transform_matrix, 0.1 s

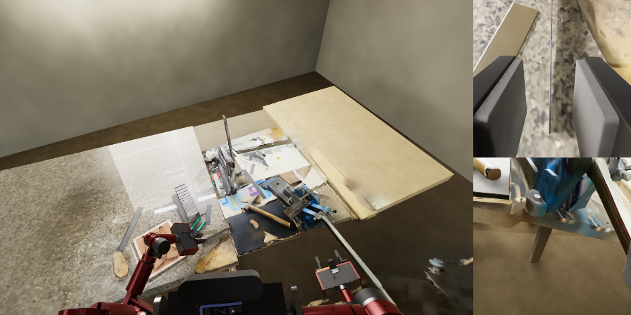R 294 -425 129, 93 2 -36, 13 -95 29, 78. L 462 143 60, 28 -66 -70, -92 -39 0, 21. Camera -94 -40 1230, 68 -2 -73, -7 -100 -4
right matrix: 0.339 0.132 0.932 0.294 0.314 -0.949 0.020 -0.425 0.887 0.286 -0.363 0.129; gripper: 0.078
left matrix: 0.272 -0.919 0.284 0.462 -0.641 -0.393 -0.659 0.143 0.717 -0.002 -0.697 0.060; gripper: 0.021

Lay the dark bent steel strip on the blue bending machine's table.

right gripper: 0.077
left matrix: 0.280 -0.919 0.277 0.465 -0.641 -0.393 -0.659 0.136 0.714 0.007 -0.700 0.053; gripper: 0.020
